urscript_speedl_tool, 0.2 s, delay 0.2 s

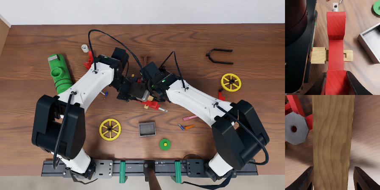R 51 719 278, -9 94 33, 89 23 -40, 40. L -11 668 224, 59 78 -22, -40 5 -91, 20. Camera 794, 0 94 34, 100 0 0

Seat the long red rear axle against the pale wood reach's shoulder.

speedl(in_tool([-0.003, 0.003, 0.000, 0.00, 0.00, 0.00]), a=5) # right
rq_move(143) # right
speedl(in_tool([-0.004, -0.009, -0.002, 0.03, -0.01, 0.01]), a=5) # left
rq_move(243) # left
